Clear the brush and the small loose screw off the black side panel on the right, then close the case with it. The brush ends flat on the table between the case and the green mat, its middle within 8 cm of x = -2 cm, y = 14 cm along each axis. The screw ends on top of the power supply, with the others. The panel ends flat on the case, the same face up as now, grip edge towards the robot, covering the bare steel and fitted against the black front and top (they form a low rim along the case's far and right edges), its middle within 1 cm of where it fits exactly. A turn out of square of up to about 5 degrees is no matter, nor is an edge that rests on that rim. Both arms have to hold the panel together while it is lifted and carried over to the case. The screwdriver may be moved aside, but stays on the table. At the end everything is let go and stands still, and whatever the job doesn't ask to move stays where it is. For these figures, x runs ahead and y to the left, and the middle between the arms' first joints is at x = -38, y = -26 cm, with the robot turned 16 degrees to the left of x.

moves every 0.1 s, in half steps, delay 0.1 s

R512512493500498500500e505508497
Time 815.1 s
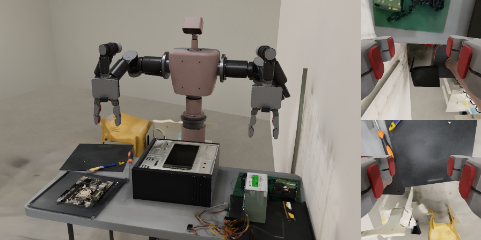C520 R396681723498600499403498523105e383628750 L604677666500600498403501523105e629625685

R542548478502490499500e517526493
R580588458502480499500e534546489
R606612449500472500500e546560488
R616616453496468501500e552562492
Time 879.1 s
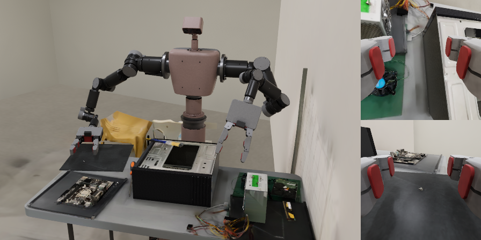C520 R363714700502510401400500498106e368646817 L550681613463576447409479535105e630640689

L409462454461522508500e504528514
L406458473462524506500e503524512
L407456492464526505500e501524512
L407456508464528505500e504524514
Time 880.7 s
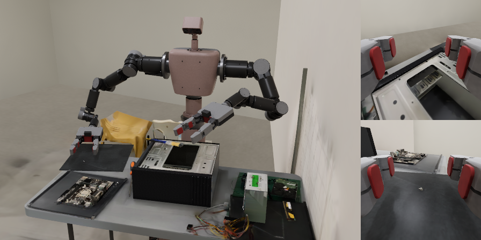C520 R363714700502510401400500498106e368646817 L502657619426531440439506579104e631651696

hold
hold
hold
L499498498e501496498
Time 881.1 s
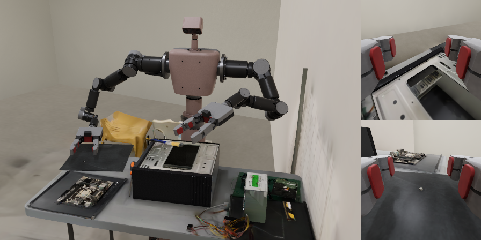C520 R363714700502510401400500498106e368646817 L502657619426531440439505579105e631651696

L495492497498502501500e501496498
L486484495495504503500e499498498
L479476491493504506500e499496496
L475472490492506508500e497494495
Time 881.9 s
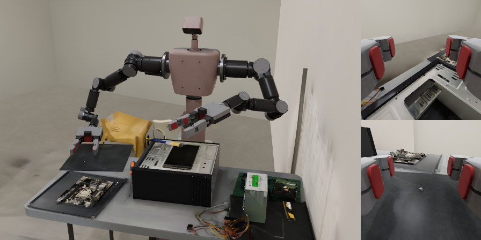C520 R363714700502510401400500498106e368646817 L492647617419517444445510583105e630649694

L460472513488516507500e494492493
L460478521487520506500e494490493
L462488527488522503500e494490491
L464496535490522503500e492490492
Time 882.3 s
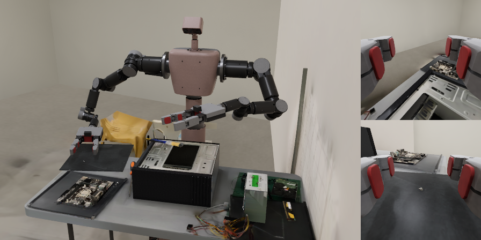C520 R363714700502510401400500498106e368646817 L483643621410509456458515589105e629647692

L466506544492524500500e492490492
L470520551493526498500e494488491
L478530558495528495500e492490492
L485542562498528492500e492490492
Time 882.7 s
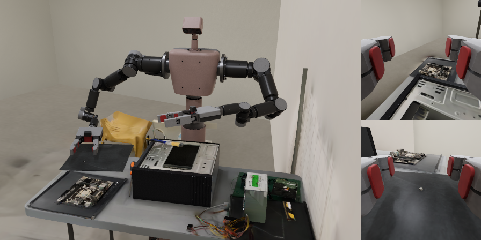C520 R363714700502510401400500498106e368646817 L476646634403508475477520595104e627645691

L494550564500528492500e492490492
L501556566504528491500e492490494
L509560566505528488500e492488492
L520562567507526486500e494488493
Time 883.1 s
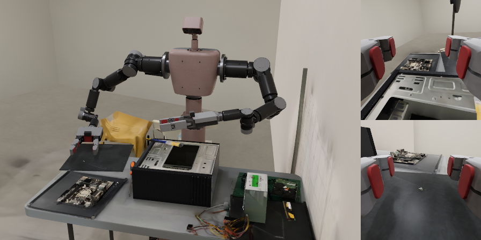C520 R363714700502510401400500498106e368646817 L476657647401514495497519598104e626643690

L528562565508524485500e497490495
L531558560509522487500e495490495
L534552557509520487500e495490495
L537546554509520487500e495490495
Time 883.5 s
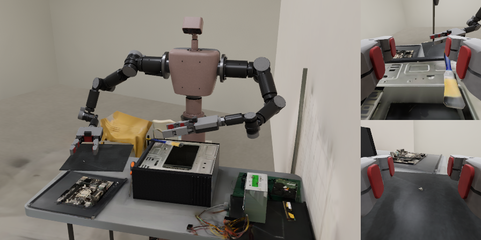C520 R363714700502510401400500498106e368646817 L482669661404523514517512598104e625641688

L537540544510516489500e495492495
L533530537510512489500e497494497
L527524530508510492500e497494497
L520516520505508495500e497496497
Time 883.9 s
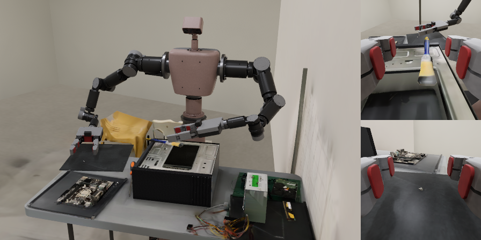C520 R363714700502510401400500498106e368646817 L490678672409530528530502595104e624640688

L511510511503504495500e499498498
L505502503e502500499
hold
hold
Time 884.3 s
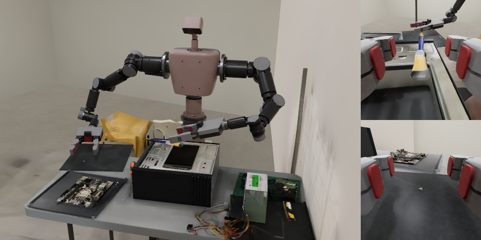C520 R363714700502510401400500498106e368646817 L491680674410532530532500595105e623639687

hold
hold
hold
hold
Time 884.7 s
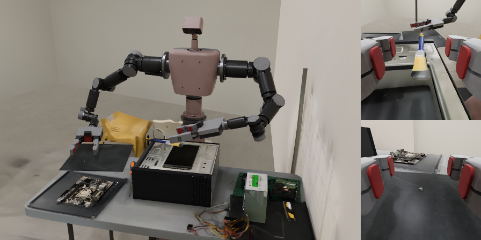C520 R363714700502510401400500498106e368646817 L491680674410532530532500595105e623639687

hold
hold
hold
hold
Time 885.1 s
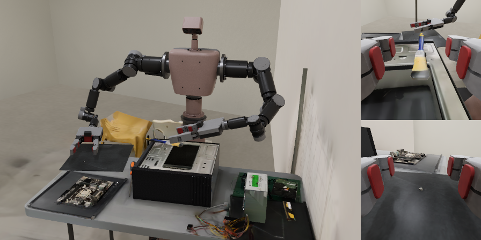C520 R363714700502510401400500498106e368646817 L491680674410531530532500595106e623639687

hold
hold
hold
hold
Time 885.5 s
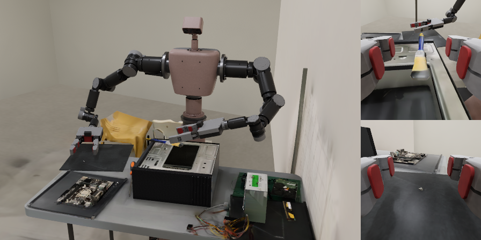C520 R363714700502510401400500498106e368646817 L491680674410531530532500595106e623639687

hold
hold
hold
hold
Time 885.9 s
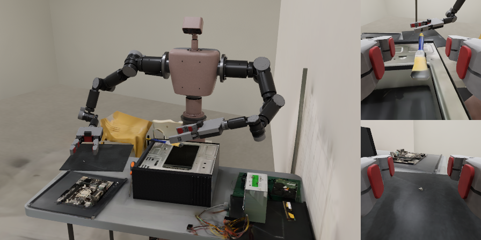C520 R363714700502510401400500498106e368646817 L491680674410531530532500595104e623639687

hold
hold
hold
hold
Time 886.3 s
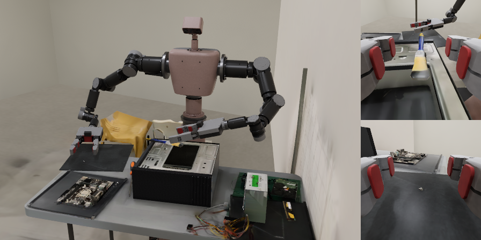C520 R363714700502510401400500498106e368646817 L491680674410531530532500595104e623639687

hold
hold
hold
hold
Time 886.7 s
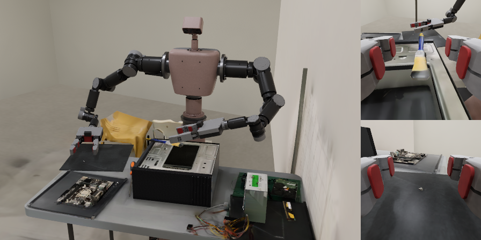C520 R363714700502510401400500498106e368646817 L491680674410531530532500595104e623639687

hold
hold
hold
hold
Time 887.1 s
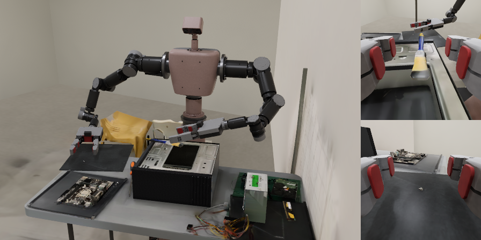C520 R363714700502510401400500498106e368646817 L491680674410531530532500595104e623639687

hold
hold
hold
hold
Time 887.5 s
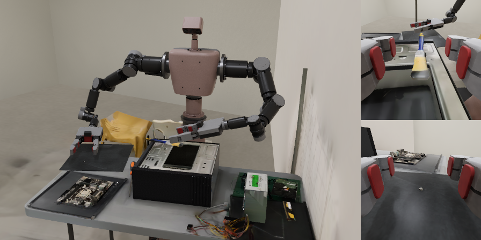C520 R363714700502510401400500498106e368646817 L491680674410531530532500595106e623639687

hold
hold
hold
hold
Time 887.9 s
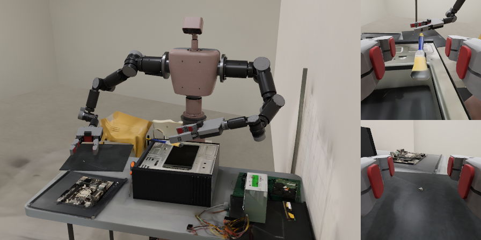C520 R363714700502510401400500498106e368646817 L491680674410531530532500595106e623639687

hold
hold
hold
hold
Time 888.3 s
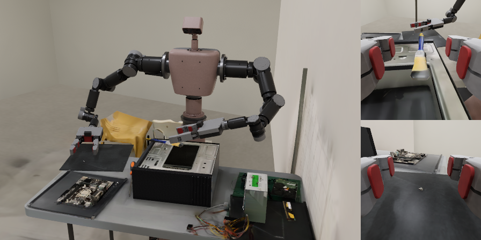C520 R363714700502510401400500498106e368646817 L491680674410531530532500595106e623639687

hold
hold
hold
hold
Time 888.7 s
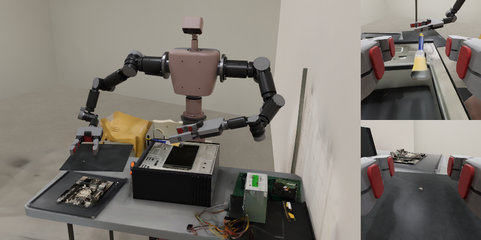C520 R363714700502510401400500498106e368646817 L491680674410531530532500595104e623639687

hold
hold
hold
hold
